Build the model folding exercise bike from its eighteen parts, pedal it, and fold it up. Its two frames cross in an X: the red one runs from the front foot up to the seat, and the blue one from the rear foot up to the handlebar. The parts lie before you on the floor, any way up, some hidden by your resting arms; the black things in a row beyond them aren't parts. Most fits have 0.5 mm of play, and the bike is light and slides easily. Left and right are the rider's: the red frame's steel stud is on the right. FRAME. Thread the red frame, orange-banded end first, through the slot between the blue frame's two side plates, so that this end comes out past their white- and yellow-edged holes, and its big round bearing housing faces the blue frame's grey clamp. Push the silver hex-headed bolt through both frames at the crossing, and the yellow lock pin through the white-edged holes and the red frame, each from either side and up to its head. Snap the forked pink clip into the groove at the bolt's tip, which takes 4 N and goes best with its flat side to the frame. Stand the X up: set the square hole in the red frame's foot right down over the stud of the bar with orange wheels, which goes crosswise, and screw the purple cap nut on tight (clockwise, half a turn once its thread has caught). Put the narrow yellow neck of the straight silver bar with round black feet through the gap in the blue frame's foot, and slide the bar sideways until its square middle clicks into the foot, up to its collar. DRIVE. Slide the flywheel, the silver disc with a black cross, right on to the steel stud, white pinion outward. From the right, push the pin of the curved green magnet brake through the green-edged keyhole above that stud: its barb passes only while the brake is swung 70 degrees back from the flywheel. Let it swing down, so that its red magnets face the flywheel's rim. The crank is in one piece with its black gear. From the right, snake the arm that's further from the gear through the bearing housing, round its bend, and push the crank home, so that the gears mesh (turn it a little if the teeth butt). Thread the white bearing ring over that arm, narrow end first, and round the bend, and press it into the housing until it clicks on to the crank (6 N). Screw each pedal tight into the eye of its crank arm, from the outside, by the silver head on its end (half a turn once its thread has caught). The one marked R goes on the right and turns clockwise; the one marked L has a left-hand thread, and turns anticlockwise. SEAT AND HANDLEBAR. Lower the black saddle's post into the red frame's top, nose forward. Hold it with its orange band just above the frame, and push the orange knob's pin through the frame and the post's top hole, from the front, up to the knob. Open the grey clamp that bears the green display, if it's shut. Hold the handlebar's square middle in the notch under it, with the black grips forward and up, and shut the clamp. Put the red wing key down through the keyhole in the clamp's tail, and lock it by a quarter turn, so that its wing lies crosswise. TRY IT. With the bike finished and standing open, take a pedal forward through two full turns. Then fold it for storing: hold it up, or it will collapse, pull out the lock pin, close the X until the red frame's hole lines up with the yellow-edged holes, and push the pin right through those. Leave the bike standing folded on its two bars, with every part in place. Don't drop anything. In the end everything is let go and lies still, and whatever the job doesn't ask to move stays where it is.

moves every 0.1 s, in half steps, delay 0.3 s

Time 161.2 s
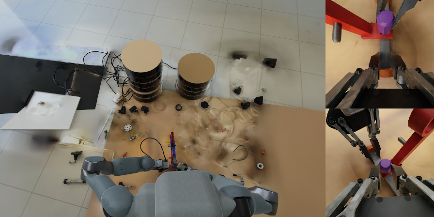C566 R517868294438570537551500586022e628759236 L510878292552586503505500400018e406752274

hold
R504500505
R504500505
R504500505
R529468486
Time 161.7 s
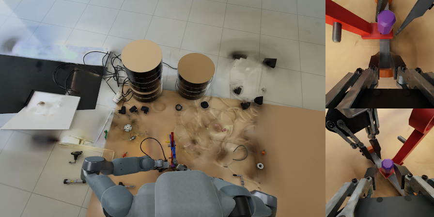C566 R516868293440570539556501583033e628760231 L510878292552586503505500400018e406752274

R556436468500496500500
R545446476502480499500
R515468496501466502500
R505482516503462500500
R510490520502462499500
R510494517502462499500
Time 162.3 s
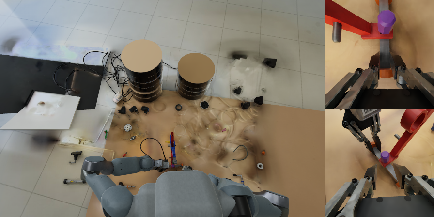C566 R524860289437571533548501588033e636751233 L510878292552586503505500400018e406752274

R512494519503464498500
R510496517502464499500
R509496516502462499500
R510498520502462499500
R504496519503462500500
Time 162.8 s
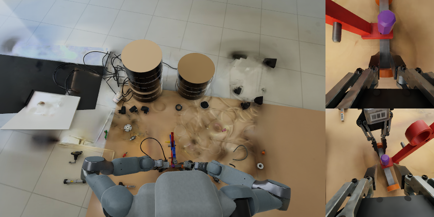C566 R525857291430570510514501599033e638748244 L510878292552586503505500400018e406752274

R494508515503476500500e478522524
R485518506502490499500e479526508
R482518496
R488516497500496500500
R490514497
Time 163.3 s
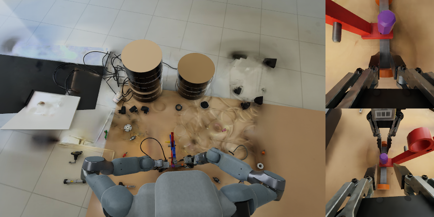C566 R526857294430571490486499599034e635751253 L510878292552586503505500400018e406752274

R489512498
R488512497500496500500
R488512497
R490508497
R498504497
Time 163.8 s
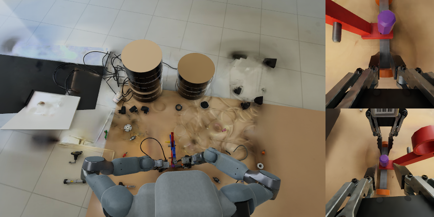C566 R523861294430571489483499599034e631754254 L510878292552586503505500400018e406752274

hold
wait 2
R489510496501498502500
R484516495503498500500
R482516496503498500500
R486512495
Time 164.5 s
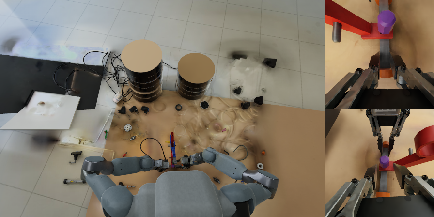C566 R521863293430571488482499598034e630756255 L510878292552586503505500400018e406752274

R489512496503500500500
R490508497
R491510494
R489512496
R492508496
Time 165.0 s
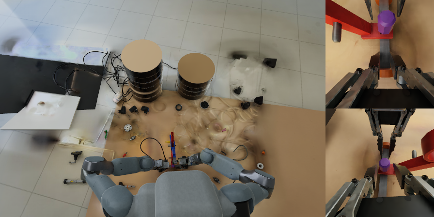C566 R518866293430571489481497598034e627758256 L510878292552586503505500400018e406752274

R495506496
R496504498
R496502498
R499500498501500502467
R499500498501500502467
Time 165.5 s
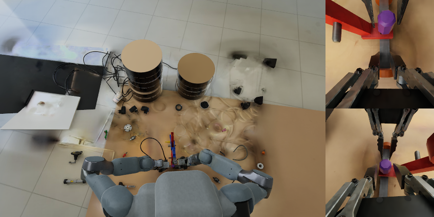C566 R516867293430571489481497598034e626760256 L510878292552586503505500400018e406752274

R500502497500500500478
R500502497500500500480
R500502497500500500480
R500502497500500500480
hold
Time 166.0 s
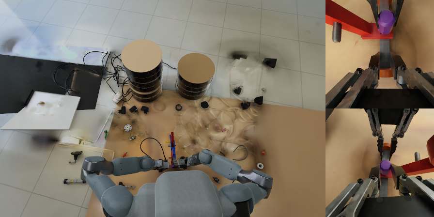C566 R516867293430570489481496598021e626760255 L510878292552586503505500400018e406752274

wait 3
R500502497499516498490
R502502499497530500490
R500502497498534501490
R500502497500536500490
R499502496499536498490
R501502494499536498490
R502502496500536500490
R501502494498536501490
